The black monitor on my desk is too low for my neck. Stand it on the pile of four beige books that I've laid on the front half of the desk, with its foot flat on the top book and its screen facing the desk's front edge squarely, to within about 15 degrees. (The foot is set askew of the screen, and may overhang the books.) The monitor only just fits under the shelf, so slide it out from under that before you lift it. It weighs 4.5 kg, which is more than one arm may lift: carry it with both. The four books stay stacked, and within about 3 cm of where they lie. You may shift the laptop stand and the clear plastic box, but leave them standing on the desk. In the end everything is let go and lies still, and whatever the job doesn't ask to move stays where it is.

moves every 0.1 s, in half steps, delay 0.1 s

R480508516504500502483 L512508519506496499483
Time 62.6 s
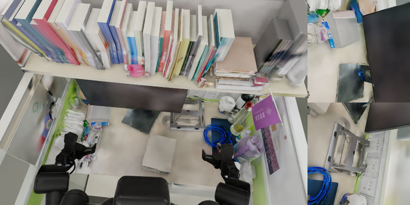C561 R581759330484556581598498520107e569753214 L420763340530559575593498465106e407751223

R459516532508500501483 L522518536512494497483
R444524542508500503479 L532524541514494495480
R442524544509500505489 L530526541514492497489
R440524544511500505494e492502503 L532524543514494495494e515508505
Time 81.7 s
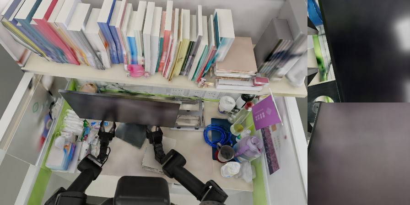C561 R501785376476512596597501524045e570754263 L439788379510492599596526492051e406754258

R486528497494496497495 L535510511507508533500
R484528498496496496493 L533508511508508535500
R484526498495496494495 L531508511510506535500
R482526498494494497493 L527508511510506535500
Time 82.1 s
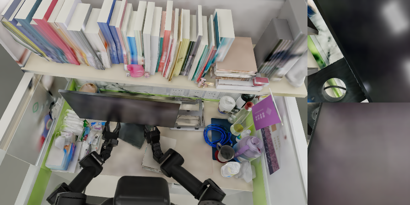C561 R497785376473512595596501527038e568754264 L446791381519490598586551489051e407754263

R482526500494494497495 L529508511508508535500
R482526500494496497493 L527504511508508535500
R480526498493496495495 L525504510510508535500
R478528498493496495493 L525502510510510535500
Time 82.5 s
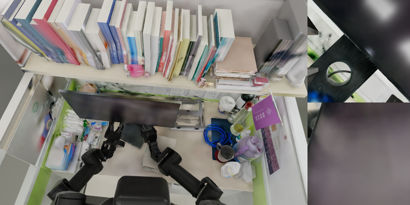C561 R491785377469513594595501531030e565754266 L452793382527490596569572488051e407753267

R480526498494494497495 L523504512508508535500
R482526498496494496494 L521502512510508535500e503498510
R484528500495496494500 L525502510510510535500
R484526498494496497500 L517504512507506533505
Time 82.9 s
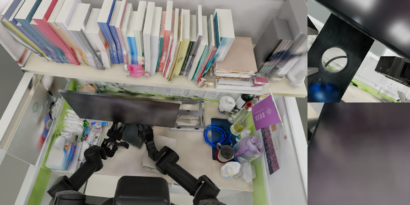C561 R485786377464513593593501536023e562753268 L457795384535492593546588490051e407752269

R488526499494498497500 L517500510509506531505
R498528498494500497500 L511498507506506519500
R500528496495498494500e505494514 L509500507504506520500
R500528496495498494500e508492515 L509498509506506523500
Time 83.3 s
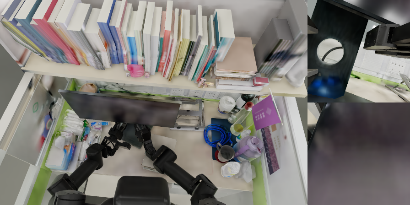C561 R481786378462514592592501538022e560753270 L460796385540496591528596492055e406751271

R504524498495500494500 L511496509506506521500
R504524498494500497500 L509498509507506525500
R504526498494500497500 L507498509507506529500
R504526498496500496500 L505496508506506523500
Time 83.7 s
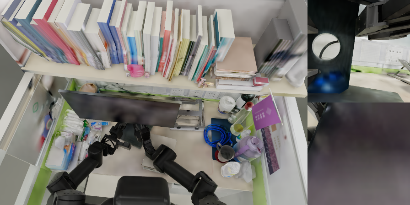C561 R480786378461514591592501540022e561752272 L462797386545500589509599495055e405750273

R508526495496502496500 L505496508506504518500
R510524495496502496500 L503498506503502510500
R510524495496502496500e506496503 L502496504
R510524495496502496500 L500496502
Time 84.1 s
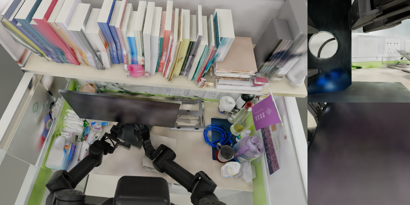C561 R479786378461514591592501540022e560752272 L463796387547502588499600498055e404749274

R512526497495502494500
R510520499
R506512497
R504508498
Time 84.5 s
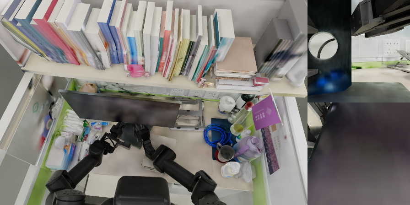C561 R480788378461516591592500539022e560752273 L463796387547502588499600498055e404749274

R502504498
hold
hold
hold
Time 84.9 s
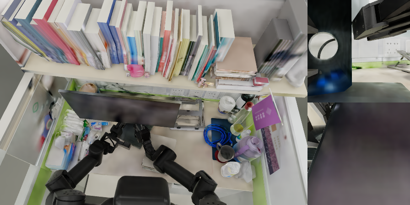C561 R480789377462517591592500539022e561752273 L463796388547502588499600498055e404749274

hold
R498492504502498502500 L505500512500500500524
R497486506 L510502519500500500524
R497484506504500502500 L514500521500500500516
R497486506 L512502515
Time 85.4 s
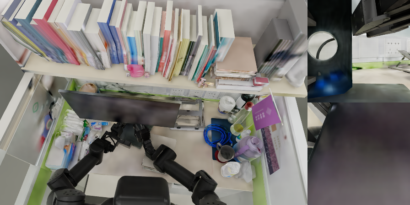C561 R480788378461515591592500540022e561751273 L463796390547503588498600498078e406749276

R497490508 L509496513500500498514
R497492510502500502500 L512490515502498498511
R497496508 L509486513504500498506
R499494506e501492512 L505486508504500496500
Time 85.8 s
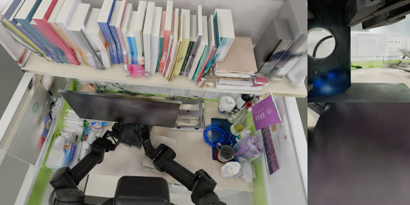C561 R479786379461514591592500540022e560751274 L464797391546503588498600498093e407749278

R500490504504500502500e505492514 L505482506506500495500
R500488502 L503480506508500495500
R500494500 L503484506506500497500
R500492502502500502500 L502488504504498498500
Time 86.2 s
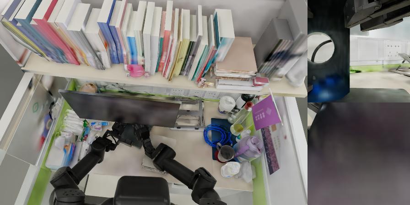C561 R479785380461512591592500540022e560750275 L465795392547500588500600500094e408749278

R500492502 L502488504506498495500
R500492502 L502488504506500495500
R500492502 L503490506
R500492502 L503490506
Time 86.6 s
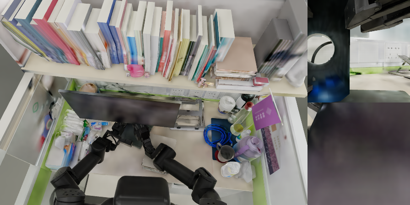C561 R479785380461512591592500540022e561750275 L465795392547497588501600502095e408749278

R500492502 L503492506
R500492502 L503492506
R500492502 L503490506
R500492502 L503490506
R500492502 L503492506
R500492502 L503488506
R500490502 L503486506
R500490502 L503484506
R498490502 L503482506
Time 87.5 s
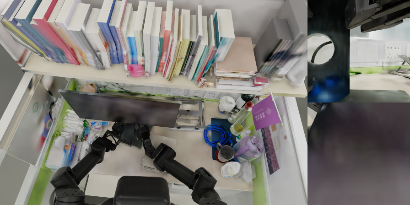C561 R479785379461512591592500540021e561750275 L465795392547498588501600502095e408749278

R498490502 L503482506
R498490502 L503482506
R498490502 L503482506
R498490502 L503484506
R498490502 L503484506
R498490502 L503484506
R498490502 L503484506
R498490502 L503486506
R498492502 L503488506
R498494502 L501492506
R498492502504500502500 L501492506
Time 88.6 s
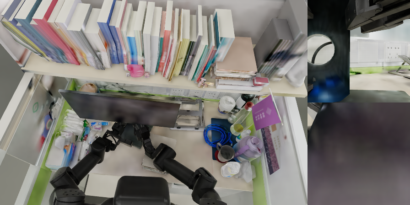C561 R479785379461512591592500540021e561750275 L465794391547498588501600502093e408749278

R498488502 L501492506
R498486502 L501486506
R498482502 L501480506504500500500
R496478504504498502500 L501474508506498497500
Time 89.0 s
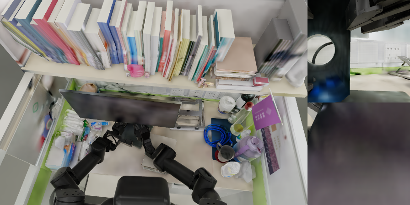C561 R480785379461511591592500539021e561750275 L465794392547497588502600502091e408749278

R494474505506498503500 L499470508506498497500
R494470505506498503500 L501466506508500497500
R494470503506500503500e507490513 L501462506508500495500
R492470501e509490513 L498462502506500495500
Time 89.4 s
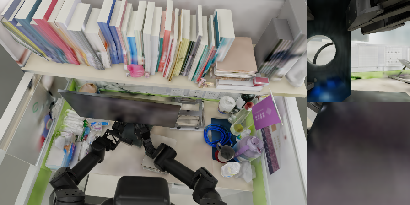C561 R480782379461509592592500539021e562750275 L465791392546495588502600504089e407749277

R489470495 L496464498
R489468491 L495466494
R489468489 L493466491
R487464487 L491464489
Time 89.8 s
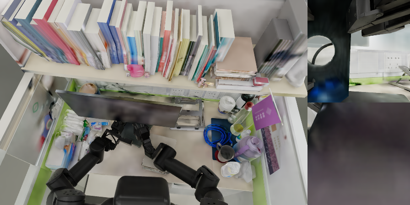C561 R479778378461508592592500539021e564749276 L465786391546493588504600506089e404748275

R484462485 L491462487
R486462485 L491462487
R486462485 L491462487
R486462485 L491462487
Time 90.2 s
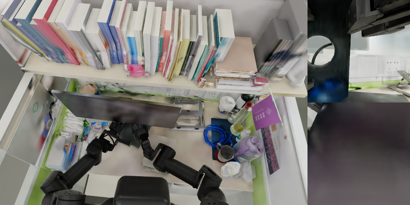C561 R478773375461508592592500539021e567748276 L463781387546493588504600506089e399747272

R484462485 L491462487
R484462485 L491462487
R486462485 L491462487
R486460483 L491462487
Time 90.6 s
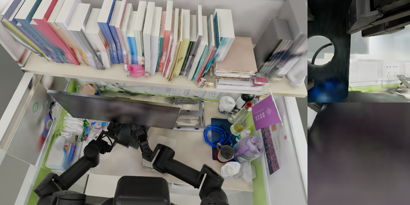C561 R476768372461508592592500539021e569748276 L461776384546493588504600505089e395745268

R486462485 L491462487
R486462485 L491462487
R486462485 L490462485
R488462485 L493462487
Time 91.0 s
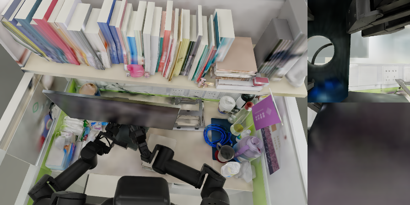C561 R474763368461508592592500539021e571747276 L460771381546493588504600505089e391743265

R493464487 L497464488
R495470488 L499468490
R493472491 L497472492
R493476493 L498476496
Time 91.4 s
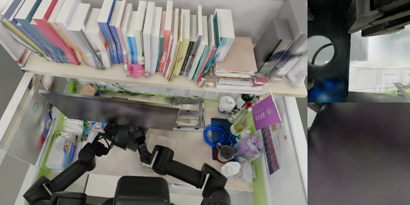C561 R474758366461508592592500539021e572747276 L459767378546493588504600505089e388741263

R493480495 L498478498
R494484499 L498484500
R494488499 L498486502
R494488501 L498486502
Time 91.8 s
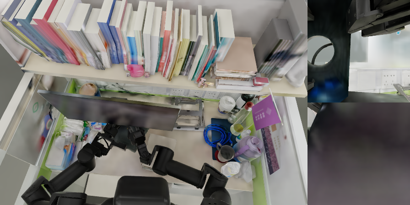C561 R474757365461508592592500539021e573746276 L459765377546493588504600505089e387741262

R494488501 L498486502
R494488501 L498486502
R496490500 L498488502
R496492498 L500488502
R496494498 L500488502
R496494498 L500488502
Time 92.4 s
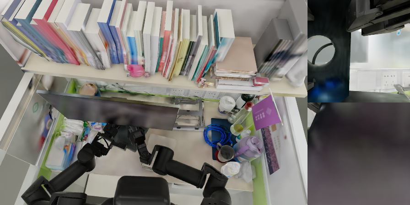C561 R474756365461508592592500539021e573746277 L459765377546493588504600505089e387741262

R496496498 L500488502
L500488502
L500488502
L500488500
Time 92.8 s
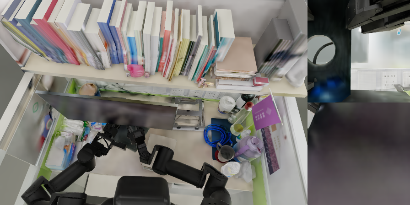C561 R473755365461507592592500539022e572746277 L459765378546493589504600505089e387741262

L500488500
L500488502
L502488502
L502486502
R502500498 L504488500
R506500497500500502500 L506488497
R511500493500500504500 L514488495502500502500
R517500492501500506500 L519490492
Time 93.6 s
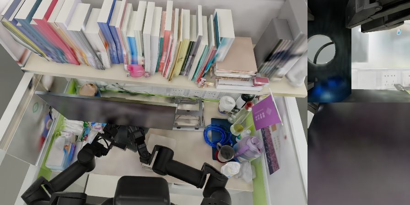C561 R474755364461507592592501539022e573746276 L459765377546493589504600505089e387741262

R525500487 L529492487500502502500
R531498485500500504500 L532492483
R540498482 L542492480
R546496479501500506500 L548492477500500500500
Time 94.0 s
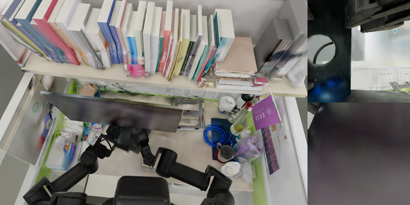C561 R478755362460506592592503540021e578746273 L464765375546495589502600505089e388742261

R554496476 L556492472
R557496472 L559492470
R563496470e552490453 L563492468
R565496469e553486448 L567492465
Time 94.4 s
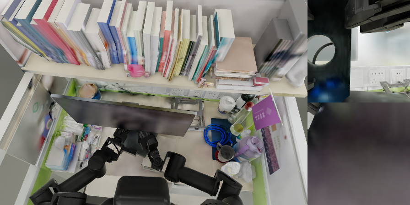C561 R489755356460505591591504540021e587743267 L475765369546496589502600504089e393746260

R569496469 L569492465
R567496469 L569492465
R567496469 L569492463
R569494469 L569492463
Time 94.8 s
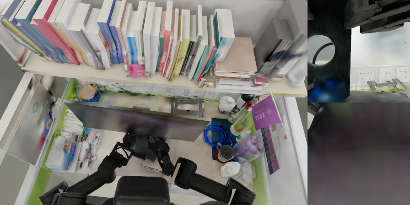C561 R502756350460505591591505540021e598739258 L488765363546496589502600504089e400751259

R565494469 L565492465
R561494472e540468456 L563492468
R558496476e534470458 L555494470
R554498476 L553496471
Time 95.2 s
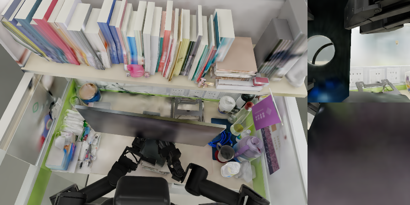C561 R513755344459505591591505540021e606732251 L500764357546495589502600504089e408756257

R548498479 L546496473
R545498483 L542496476
R537502486 L536500480
R533506489 L530504483
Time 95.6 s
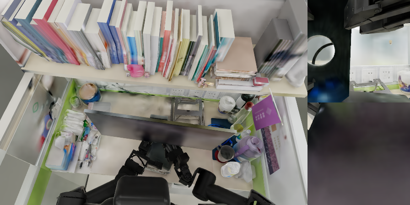C561 R522756340460505591591505540021e611727246 L508765353546495589503600504089e414758256

R521512494 L521510486
R514516499 L511514491
R508518499 L505514493
R508518501 L505516493
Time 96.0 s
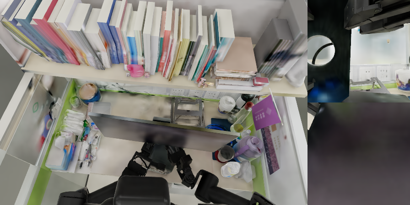C561 R524758338459505591591505540021e612726244 L511768352546495589503600504089e417759255

R508516501 L505514493
R508514501 L505512493
R508512501 L505510493
R508512501 L505510493
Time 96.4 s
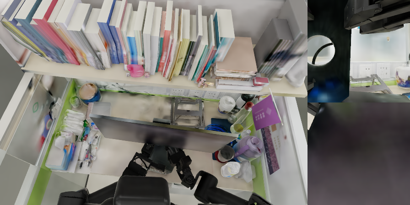C561 R524762338459505591591505540021e611728244 L511771352546495589503600504089e418759255

R508514501 L505512493
R508518501 L503516492
R508522499 L501516488
R510524499 L501518486
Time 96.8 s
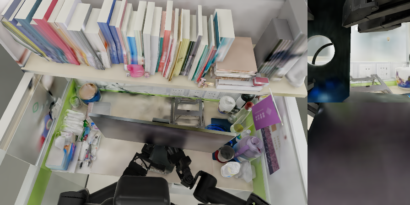C561 R524762339459503591591506541021e610729244 L511772352546494589504600505090e419759255

R512528499 L502520484
R514530497496502496500 L502522484
R514532497495502494500 L502524482
R512532497493502495500 L502526480
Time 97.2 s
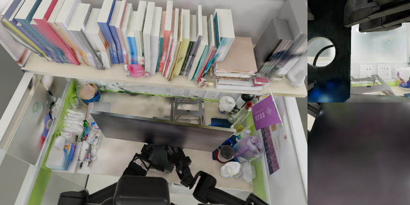C561 R524763339459501591591506541021e609730244 L510773351545493589504600506090e419759254

R512532499493502495500e497504488 L504526479
R514532499493502495500e499504488 L504526481494502505500
R516532496493504495500 L506526481494502505500
R516532496493504495500 L506526481494502505500
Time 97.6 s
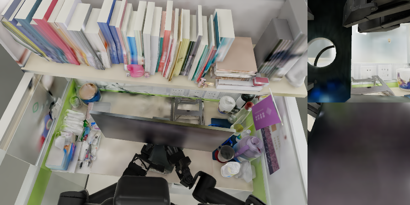C561 R523763339458501591591506541021e609731243 L510773351545492589504600507090e419759254

R516532498493504495500 L506526481494504503500
R518530498493504495500 L506526483494504503500
R512522499496502496500 L505524485494502505500
R506514499 L501520490
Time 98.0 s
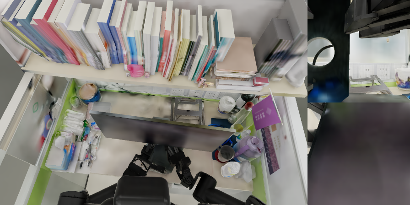C561 R525765339460503591591505540021e609731243 L510773350546492588504600507092e418759254

R502508498 L499516494
R500504498 L498510498
L500508500
L500504500
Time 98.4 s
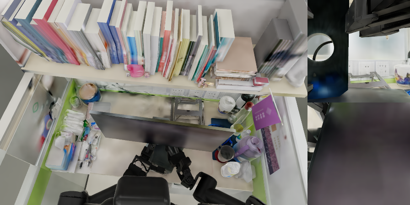C561 R525766339460504592592505540021e609731243 L510775349546494588503600505093e418759253

hold
hold
hold
R501500494500504500500 L497500492500500498472
